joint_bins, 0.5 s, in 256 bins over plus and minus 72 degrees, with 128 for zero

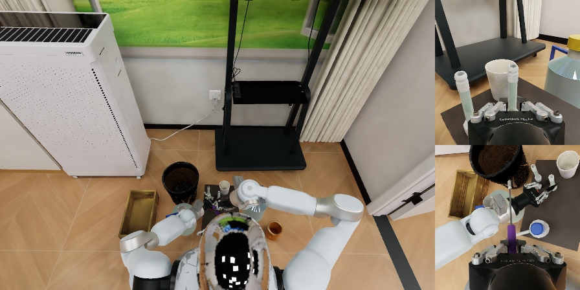R joints 10 48 -62 117 151 -24 55, 364 31 445, 7 45 -89, 22 -88 -43, 16. L joints 38 -62 40 -60 -43 -13 4, 567 14 189, 67 -61 -41, -67 -74 0, 19. Camera -104 36 1549, 63 0 -78, 4 -100 2

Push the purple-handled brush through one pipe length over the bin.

128 128 128 128 128 128 128 0 136 144 127 105 127 130 119 105
